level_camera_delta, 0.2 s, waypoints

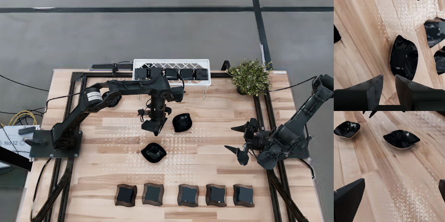R 262 934 300, -79 51 36, 41 0 91, 79. L -40 981 339, -4 79 -61, -39 -57 -72, 18. Camera 1049, 0 91 41, 100 0 0

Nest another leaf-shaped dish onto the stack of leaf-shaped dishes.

R500500500500500500501 L500502499499500500501
